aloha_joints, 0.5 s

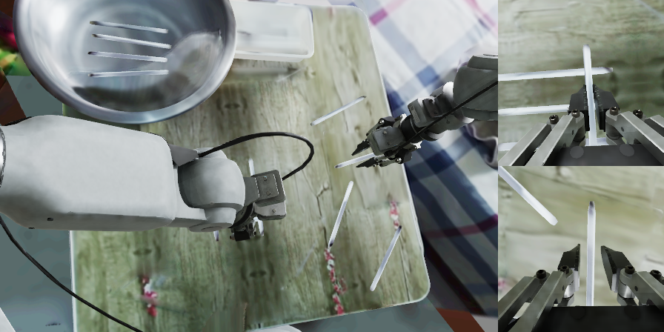R joints 27 45 -112 80 31 5 -38, 408 -265 12, -8 24 -97, 95 30 0, 26. L joints -8 -57 90 -107 -59 33 -2, 288 -23 21, 3 -39 -92, -100 -9 1, 7. Camera 151 197 848, 27 -26 -93, -7 -97 25
[-0.134, -0.989, 1.577, -1.859, -1.032, 0.571, -0.037, 0.07, 0.478, 0.778, -1.952, 1.402, 0.547, 0.083, -0.663, 0.26]

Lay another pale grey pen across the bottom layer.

[-0.285, -0.978, 1.627, -1.956, -1.140, 0.585, -0.057, 0.24, 0.491, 0.770, -1.952, 1.416, 0.550, 0.074, -0.669, 0.00]
